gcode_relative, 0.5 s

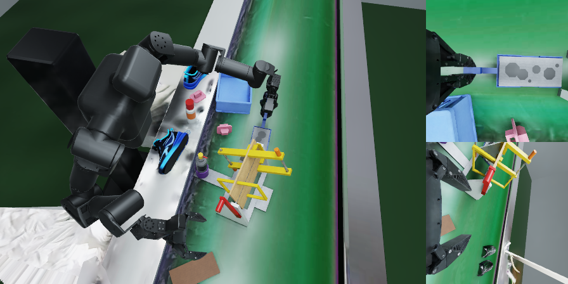R 379 -344 225, 80 20 -57, 26 -97 2, 108. L 515 414 28, -1 -4 -100, -100 3 1, 18. Camera 441 -513 1197, -13 50 -86, 97 24 -1

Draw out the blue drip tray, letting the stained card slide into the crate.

T2 G91 G1 X-48.9 Y54.8 Z78.0 A0.2 B-0.3 C7.5 S0.0
